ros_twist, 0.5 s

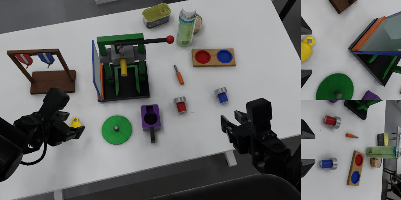R 374 -236 117, 76 13 -64, 17 -98 0, 35. L 456 217 50, 37 -43 -82, -75 -66 0, 60. Camera 136 32 900, 39 -6 -92, -16 -99 0

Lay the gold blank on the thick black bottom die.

right_twist: {linear: {x: 0.000, y: 0.000, z: 0.000}, angular: {x: 0.00, y: 0.00, z: 0.00}}
right_gripper: {position: 0.036}
left_twist: {linear: {x: 0.003, y: -0.001, z: -0.038}, angular: {x: 0.00, y: 0.00, z: 0.00}}
left_gripper: {position: 0.061}
